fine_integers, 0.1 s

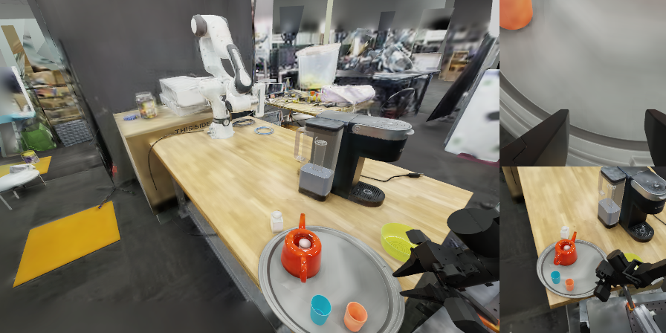R 245 247 68, 44 49 -75, 81 -58 10, 35. Camera 154 648 528, 79 -36 -50, -43 -90 -4
24520,24707,6817,-24080,-12943,-9765,3534

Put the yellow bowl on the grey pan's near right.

25673,19097,7525,-27203,-13806,-6770,3622
